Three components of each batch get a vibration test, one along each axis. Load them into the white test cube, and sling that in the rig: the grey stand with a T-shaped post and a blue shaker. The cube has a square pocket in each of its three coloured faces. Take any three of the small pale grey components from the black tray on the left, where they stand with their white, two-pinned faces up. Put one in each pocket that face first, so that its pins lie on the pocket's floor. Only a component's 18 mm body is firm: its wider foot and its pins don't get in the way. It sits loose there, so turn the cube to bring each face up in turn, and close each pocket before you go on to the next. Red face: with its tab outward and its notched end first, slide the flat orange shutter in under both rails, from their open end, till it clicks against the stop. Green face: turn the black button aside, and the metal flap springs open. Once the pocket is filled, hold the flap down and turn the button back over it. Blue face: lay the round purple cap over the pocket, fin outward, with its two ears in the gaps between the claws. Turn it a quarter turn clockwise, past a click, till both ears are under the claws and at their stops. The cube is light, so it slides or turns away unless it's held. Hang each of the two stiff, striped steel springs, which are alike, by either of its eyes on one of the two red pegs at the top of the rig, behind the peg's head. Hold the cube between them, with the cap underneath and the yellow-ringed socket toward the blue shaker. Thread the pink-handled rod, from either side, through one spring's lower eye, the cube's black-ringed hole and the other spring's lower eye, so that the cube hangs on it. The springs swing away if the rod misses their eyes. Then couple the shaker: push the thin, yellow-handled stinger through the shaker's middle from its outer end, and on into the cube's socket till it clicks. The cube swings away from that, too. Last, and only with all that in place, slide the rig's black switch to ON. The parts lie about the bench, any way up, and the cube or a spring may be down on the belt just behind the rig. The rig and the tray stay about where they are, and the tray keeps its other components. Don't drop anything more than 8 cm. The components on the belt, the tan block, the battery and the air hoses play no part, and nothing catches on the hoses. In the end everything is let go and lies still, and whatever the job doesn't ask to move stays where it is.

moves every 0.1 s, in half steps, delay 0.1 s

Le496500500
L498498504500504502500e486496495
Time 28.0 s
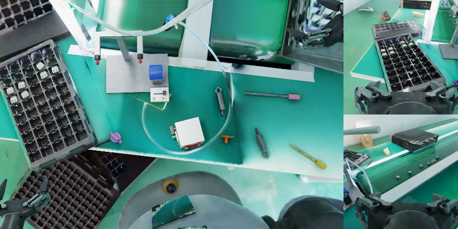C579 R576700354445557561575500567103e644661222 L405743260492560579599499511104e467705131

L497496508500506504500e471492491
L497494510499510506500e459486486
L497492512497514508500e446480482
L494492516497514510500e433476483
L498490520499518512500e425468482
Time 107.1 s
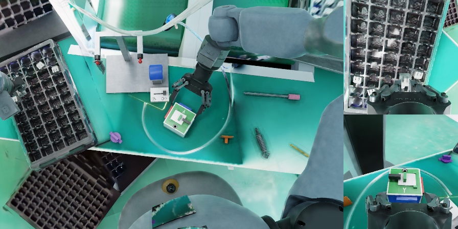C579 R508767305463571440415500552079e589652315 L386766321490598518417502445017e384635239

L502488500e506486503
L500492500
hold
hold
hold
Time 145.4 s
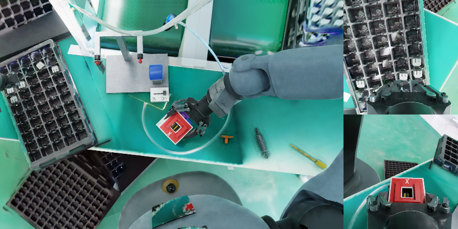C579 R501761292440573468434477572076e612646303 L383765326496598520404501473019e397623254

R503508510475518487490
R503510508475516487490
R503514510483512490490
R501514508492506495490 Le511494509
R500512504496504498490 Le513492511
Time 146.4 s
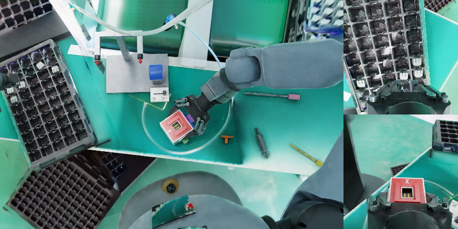C579 R502767293442572461444500583076e606649307 L383765327496598521404502473019e399622255

R500506502
hold
Le507496507
Le507496507
hold
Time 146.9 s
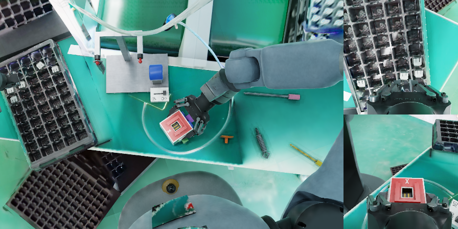C579 R502768293442572461444499583076e606650307 L383765327496598521404502473019e400622256

hold
hold
hold
R502500502500502500528 L499526506
R502500502500502500528 L499554510
R500498500500500500521 L499552506
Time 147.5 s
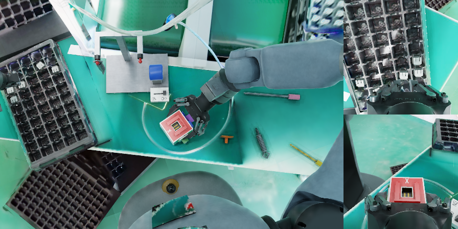C579 R502768293442572462444499583097e606649307 L383770328496598521404502473019e400624257

R498498500500500500506 L497534506
R510480505 L497520510
R521464512 L501522506
R526458519 L502514504498500500489
R524458517 L502508500498500500489
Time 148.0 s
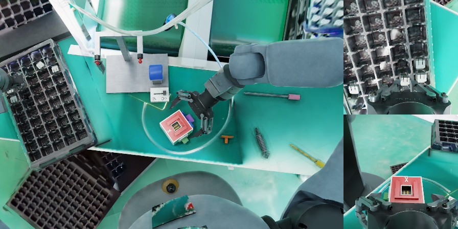C579 R505764295443573462444499583103e609647305 L383776329496598520404501473018e401630260

R517470512 L500502500500500500492
R510480505 L500502500500500500493
R504490498 L502490498500500500493e508488503
R500496498 L502480498e508480501
R498498496 L500468500
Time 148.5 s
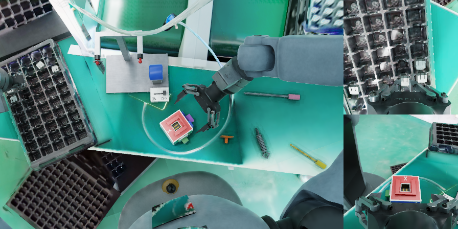C579 R508759298443573462444499583103e613644302 L383775329496598520404501473017e402629261

R498498496 L500468498
R498498496 L500472498
R498498496 L500478498
R498498496 L500484496
L498488496
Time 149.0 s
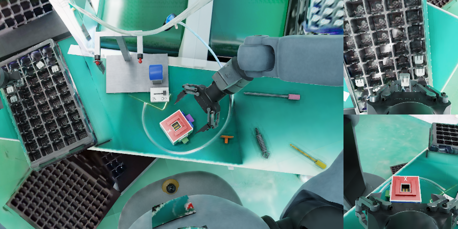C579 R508758298443572462444499583103e613644302 L383767329496598521404501474017e403624259

L498492496
L498492498e512490505
L498490498e514488505
L500488500
L500490498
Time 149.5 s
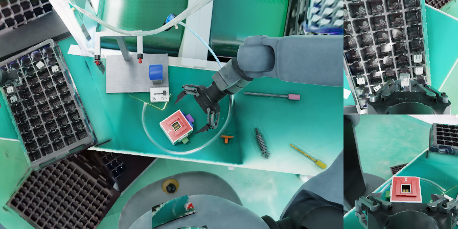C579 R508758298442572462444499583103e613644302 L383764329496598520404501473017e404621259

L502496498
hold
hold
hold
R487452509494500516486 L533474489509498487490
R472406515489500533486 L566448481521496474490
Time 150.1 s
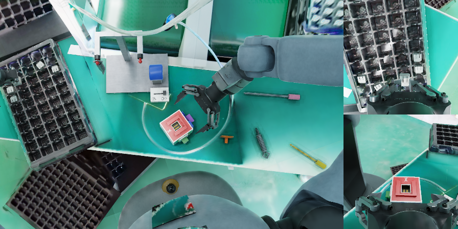C579 R508756297441570460444499583101e613644301 L384763329497598522404503473017e403620258

R473408529491500531464 L569450477521496474490
R479428524494500523472 L565464479514498479490
R480432520494500521482 L558468482514498481490
R486454515497500514500 L537476490511498487490
R486454517499502514475 L538480486510498485490
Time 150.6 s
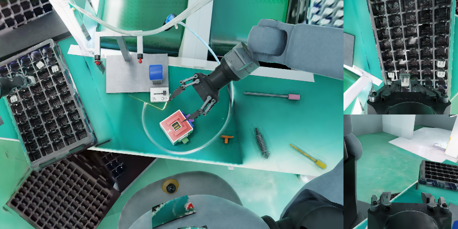C579 R502736300426550455444494583064e617644298 L398752325514592537407526472017e395611243

R482438514494502521476 L546472487512498481490
R480430518494500523484 L550470483514498481490
R488456515497500514500 L535480490509500487490
R486454515497500514492 L538482486507500487490
R483438512494500521492 L543472488512498483490
